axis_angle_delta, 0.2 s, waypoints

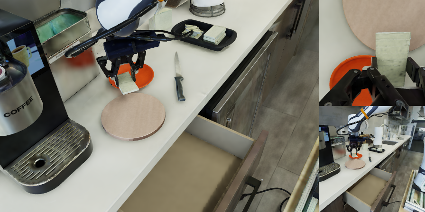R 624 130 266, 0 2 -100, 48 88 1, 49. Camera 108 590 790, 47 -56 -68, -79 -61 -5

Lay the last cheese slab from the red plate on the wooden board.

position: -5.6 3.9 -0.1; rotation: -0.98 0.18 -0.11 1.3; gripper: 0.9
